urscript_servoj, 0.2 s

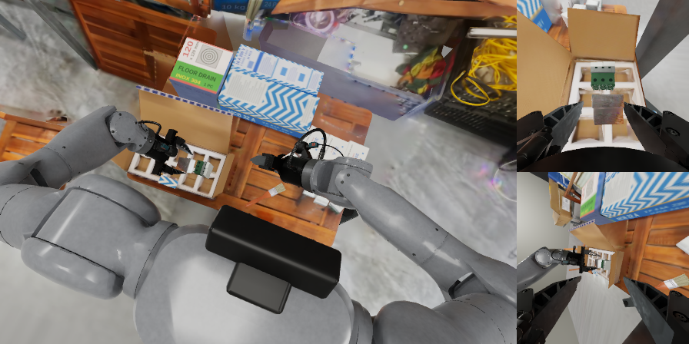R joints -54 -44 9 -111 119 25 -19, 252 77 220, 0 78 -63, 17 -62 -77, 68. L joints 108 -31 -68 -77 -1 -20 -50, 200 313 55, 6 -57 -82, -100 -10 0, 61. Camera 71 18 1021, 19 7 -98, 38 -92 1
servoj([-0.9370, -0.7597, 0.1591, -1.9361, 2.0730, 0.4296, -0.3333]) # right
rq_move(46) # right
servoj([1.8838, -0.5455, -1.1855, -1.3509, -0.0187, -0.3476, -0.8799]) # left
rq_move(66) # left

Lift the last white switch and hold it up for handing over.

servoj([1.8843, -0.5455, -1.1855, -1.3509, -0.0187, -0.3480, -0.8785]) # left
rq_move(63) # left
